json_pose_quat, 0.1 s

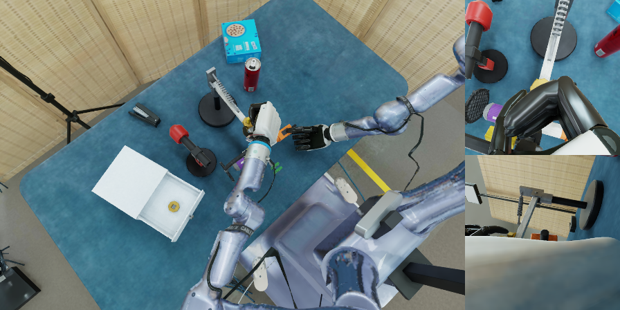R 378 -95 109, 88 45 17, 22 -6 -97, 30, tips -23 94 113, -43 117 139, -31 76 72, -48 78 65, -63 79 55. L 452 10 206, 45 5 -89, 18 -98 3, 43, tips 12 91 120, 31 125 141, 29 79 84, 44 75 72, 59 76 62. Camera 242 261 920, 22 -19 -96, -65 -76 0
{"right": {"position": [0.378, -0.095, 0.109], "rotation": [0.618, -0.576, 0.292, -0.447], "gripper": 0.030, "thumb": [-0.023, 0.094, 0.113], "index": [-0.043, 0.117, 0.139], "middle": [-0.031, 0.076, 0.072], "ring": [-0.048, 0.078, 0.065], "little": [-0.063, 0.079, 0.055]}, "left": {"position": [0.452, 0.010, 0.206], "rotation": [0.005, -0.968, -0.090, -0.234], "gripper": 0.043, "thumb": [0.012, 0.091, 0.120], "index": [0.031, 0.125, 0.141], "middle": [0.029, 0.079, 0.084], "ring": [0.044, 0.075, 0.072], "little": [0.059, 0.076, 0.062]}}

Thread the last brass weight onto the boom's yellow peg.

{"right": {"position": [0.378, -0.094, 0.109], "gripper": 0.000, "thumb": [-0.024, 0.094, 0.113], "index": [-0.043, 0.116, 0.139]}, "left": {"position": [0.434, 0.018, 0.228], "rotation": [0.010, -0.969, -0.085, -0.231], "gripper": 0.051, "thumb": [0.011, 0.091, 0.119], "middle": [0.028, 0.079, 0.084]}}
